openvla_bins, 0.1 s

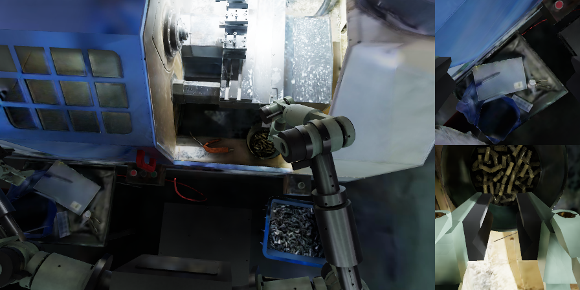R 239 -51 1145, 3 23 97, 21 -95 22, 18. L -592 51 788, 10 1 99, 72 69 -8, 75. Camera 1340, -3 -23 -97

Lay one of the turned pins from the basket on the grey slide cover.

128 129 127 128 128 128 62 128 128 128 128 128 128 255
